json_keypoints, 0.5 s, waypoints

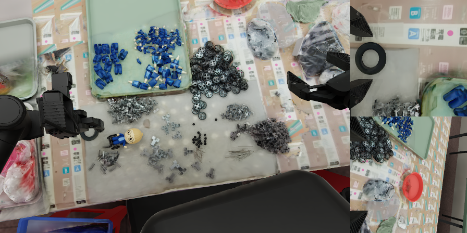R 370 -337 239, 79 20 -58, 26 -97 2, 108. L 353 280 19, 0 0 -100, 0 -100 0, 75. Camera 157 35 853, 22 -4 -97, -20 -98 0
{"right": {"points": [275.5, -360.6, 309.3, 353.5, -275.1, 237.9, 386.4, -398.8, 240.5]}, "left": {"points": [352.8, 279.2, 139.2, 352.7, 232.2, 19.1, 352.6, 326.8, 19.4]}}

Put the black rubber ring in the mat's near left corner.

{"left": {"points": [353.5, 278.5, 121.1, 353.5, 231.5, 0.8, 353.5, 326.8, 1.3]}}
